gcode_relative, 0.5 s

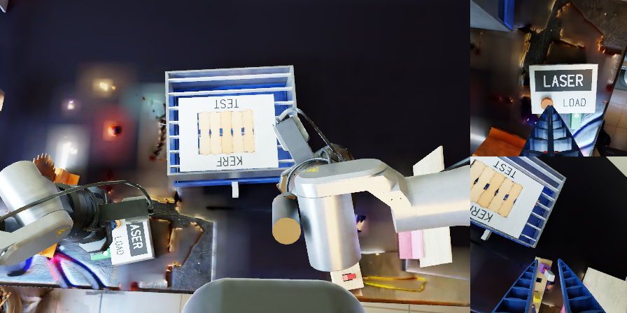R 364 -130 214, 47 -5 -88, 47 -83 30, 28. L 268 244 71, 5 -22 -97, -98 -21 0, 0. Camera 134 2 1142, 25 1 -97, 2 -100 0

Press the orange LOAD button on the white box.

T1 G91 G1 X0.0 Y0.0 Z0.0 A0.0 B0.0 C0.0 S28.1
T2 G91 G1 X4.1 Y-0.9 Z-2.1 A0.5 B0.3 C0.0 S0.0
